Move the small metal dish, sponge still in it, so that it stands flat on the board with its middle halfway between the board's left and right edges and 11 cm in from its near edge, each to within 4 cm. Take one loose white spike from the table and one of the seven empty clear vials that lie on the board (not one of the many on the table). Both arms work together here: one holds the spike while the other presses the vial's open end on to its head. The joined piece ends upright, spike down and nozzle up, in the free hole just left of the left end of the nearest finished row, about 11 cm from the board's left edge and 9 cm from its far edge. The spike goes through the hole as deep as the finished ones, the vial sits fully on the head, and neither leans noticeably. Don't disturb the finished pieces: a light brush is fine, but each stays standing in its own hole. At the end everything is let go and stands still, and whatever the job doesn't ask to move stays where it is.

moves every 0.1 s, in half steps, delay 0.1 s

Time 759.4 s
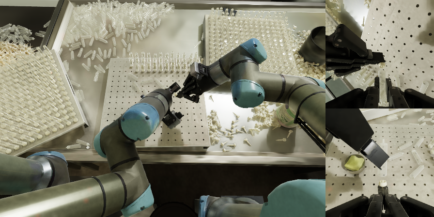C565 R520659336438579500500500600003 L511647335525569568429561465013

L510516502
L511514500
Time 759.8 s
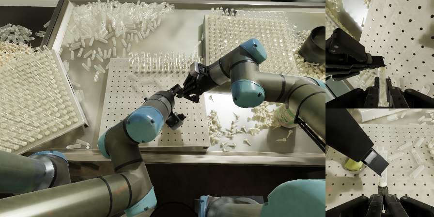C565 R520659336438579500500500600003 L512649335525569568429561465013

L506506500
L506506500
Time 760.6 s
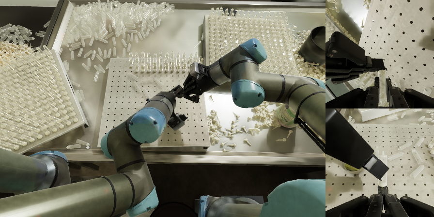C565 R520659336438579500500500600003 L513650335525569568429561465013

R500498500500500500521 L500502500
R500498500500500500509
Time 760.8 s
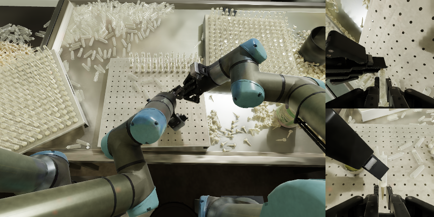C565 R520659336438579500500500600025 L513650335524569569428560465013

R508490501
R515480499
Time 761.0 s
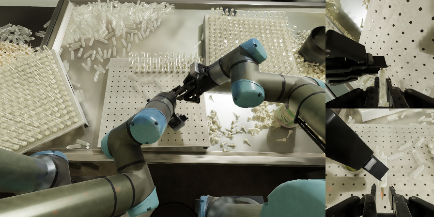C565 R520658336438579499500501600025 L513650335524569568428560465013

R533460502 L493500508501506503490
R544446502 L484500515502510505490
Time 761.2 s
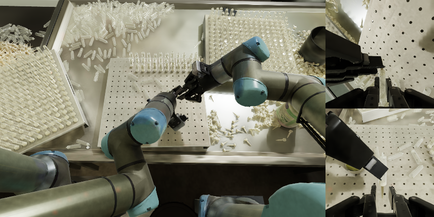C565 R523654336438579499500501600025 L512650336525569568427560467013

R542450503 L457502533505526515490
R530464501 L437502547509538523490
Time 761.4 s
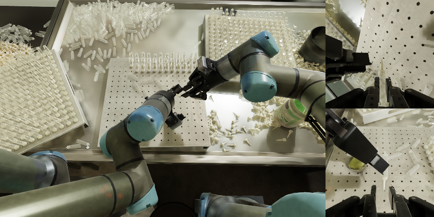C565 R526650336438579499500501600025 L510650337526569568424558471013

R515484499 L412504567513552533490
R506492500 L403504576516560536490
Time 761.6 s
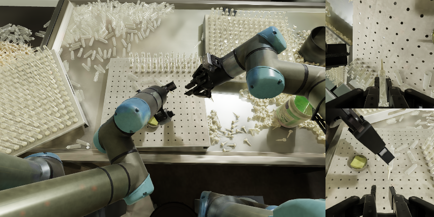C565 R528648336438579499500501600025 L503650343531569566415551486013

L394504582520564538490
L394502582521564536490
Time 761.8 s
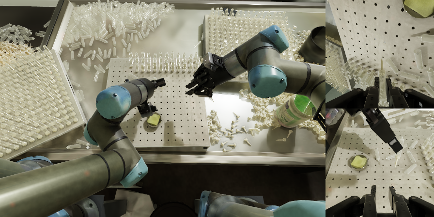C565 R528648336438579499500501600025 L493651351536569563409541507013

L394502582523564535490
L393502584523564535490
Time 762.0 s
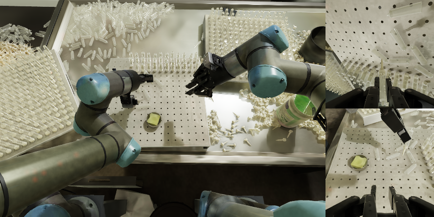C565 R528648336438579499500501600025 L484651358541569560409529528013

L399504581525562531490
L404508577525558529490
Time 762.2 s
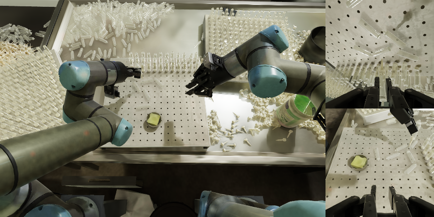C565 R528648336438579499500501600025 L474651366545569557414517549013

L429518567521548523490
L452524559517536517490
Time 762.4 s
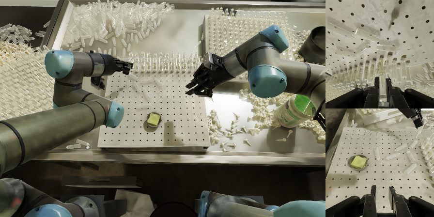C565 R528648336438579500500500600025 L467652373549568554423505564013

L485530539507520509490
L500532528503510503490
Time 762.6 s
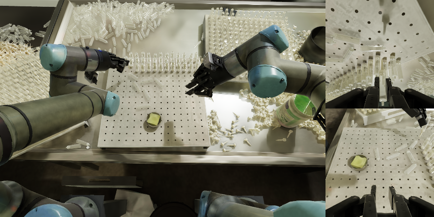C565 R528648336438579500500500600025 L464655377551568552428500570013

L511526515
L508520512
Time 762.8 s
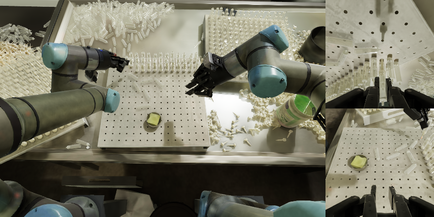C565 R528648336438579500500500600025 L465657379552568552429500571013

L505508504
L502504501
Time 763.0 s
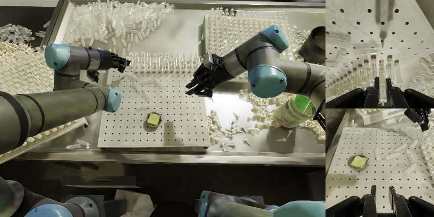C565 R528648336438579500500500600025 L466658380552568552429500571013

hold
hold
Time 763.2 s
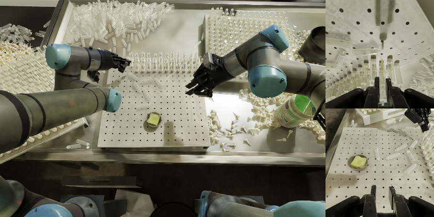C565 R528648336438579500500500600025 L466658379552568552429500571013

hold
L500504500
L502508501499500502490
L502516501497500503490
L502520501
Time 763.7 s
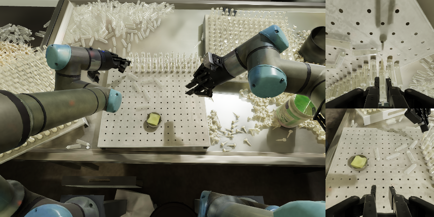C565 R528648336438579500500500600025 L466660379551569551429500571013

L501522503
L501522503
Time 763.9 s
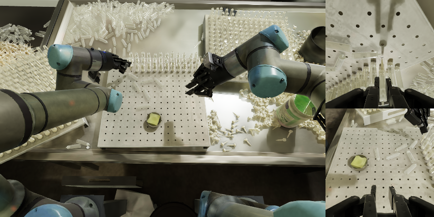C565 R528648336438579500500500600025 L466661380551570551429500571013

L500524500
L500528500
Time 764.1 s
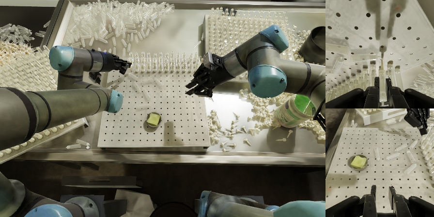C565 R528648336438579500500500600025 L466664380551569551429500571013

L500530500
L500530500
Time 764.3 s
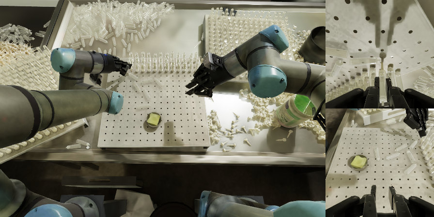C565 R528648336438579500500500600025 L466666380551569551429500571013

L501522498
L501518498
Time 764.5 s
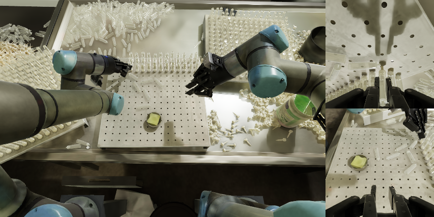C565 R528648336438579500500500600025 L466668380551569551429500571013

L500510500
L500510500
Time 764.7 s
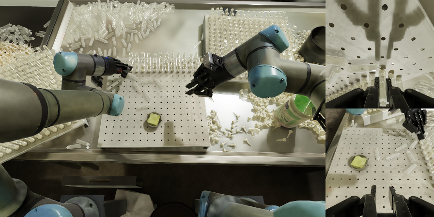C565 R528648336438579500500500600025 L466669380551569551429500571013

L500504500
hold
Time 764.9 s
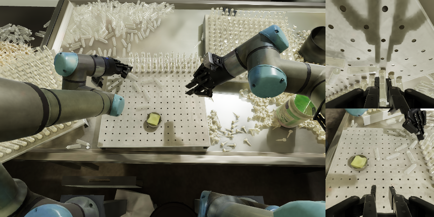C565 R528648336438579500500500600025 L466670380551569551429500571013

hold
hold
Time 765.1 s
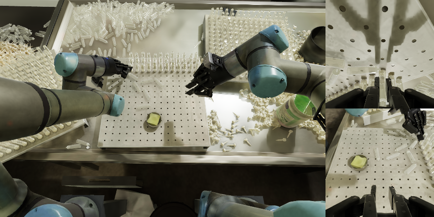C565 R528648336438579500500500600025 L466670380551569551429500571013

L500502500500500500515
L500502500500500500515
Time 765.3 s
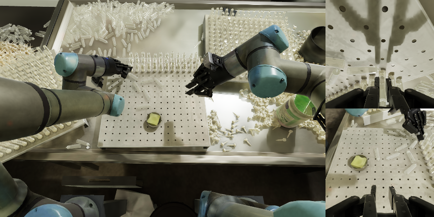C565 R528648336438579500500500600025 L466670380551570551429500571013

L500500500500500500515
L500500500500500500506
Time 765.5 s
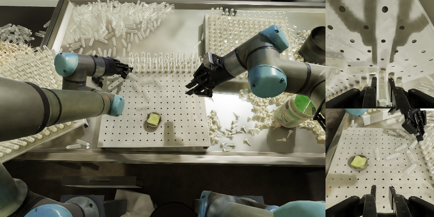C565 R528648336438579500500500600025 L466670380551570551429500571028

L497494497
L494490493
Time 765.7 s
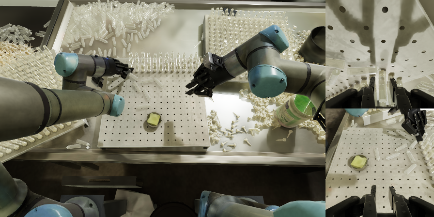C565 R528648336438579500500500600025 L466670380551570551429500571028

L481474482
L473462475
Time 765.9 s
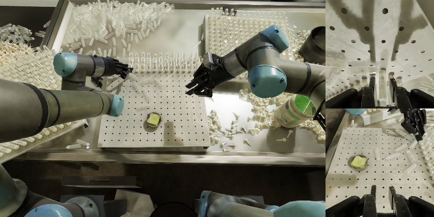C565 R528648336438579500500500600025 L465669379551570551429500571028

L464448465
L463444462
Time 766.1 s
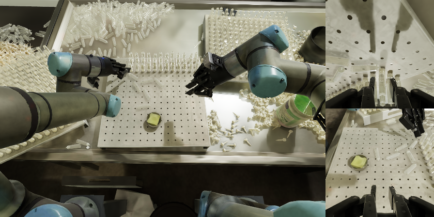C565 R528648336438579500500500600025 L462664376551570551429500571028

L469454469
L478466479
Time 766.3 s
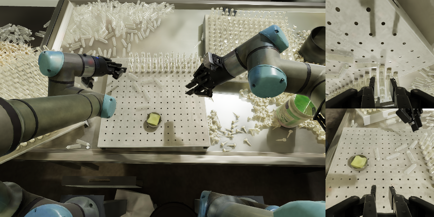C565 R528648336438579500500500600025 L459659372551570551429500571028

L489486489
L495492496
